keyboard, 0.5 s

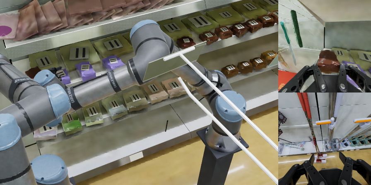R -202 752 278, 19 87 -45, -92 0 -39, 87. L -447 1004 1154, -62 24 75, 77 -3 64, 61. Camera 1080, 0 69 73, 100 0 0

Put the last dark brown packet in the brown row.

L> d116 r22 w83 i7 e2 l7 x40
